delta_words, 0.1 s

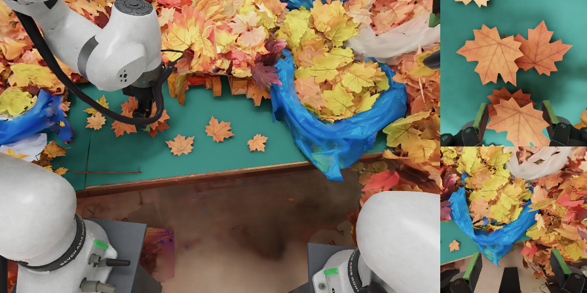R 396 302 426, 6 87 48, 100 -2 -9, 86. L -175 679 511, -8 100 1, 21 1 98, 69. Camera 703, 2 85 52, 100 -3 0

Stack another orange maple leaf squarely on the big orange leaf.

L left 6 down 7 near 4 tipnear 1 ccw 1 tipleft 2 close 11
